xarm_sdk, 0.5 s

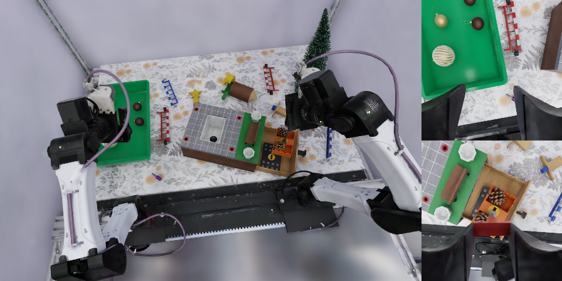R 180 -233 281, 64 5 -77, 9 -100 0, 42. L 233 303 250, 73 -14 -66, -18 -98 1, 63. Camera -167 44 881, 46 -3 -89, -11 -99 -2
right.set_servo_cartesian([180.2, -233.5, 280.8, 179.8, -40.0, 5.1])
right.set_gripper_position(418)
left.set_servo_cartesian([233.0, 303.4, 250.2, 178.9, -48.5, -9.5])
left.set_gripper_position(632)

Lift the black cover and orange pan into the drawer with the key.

right.set_servo_cartesian([176.5, -211.5, 265.4, 180.1, -40.3, 10.4])
right.set_gripper_position(0)
left.set_servo_cartesian([232.9, 303.5, 250.2, 178.9, -48.5, -9.5])
left.set_gripper_position(639)
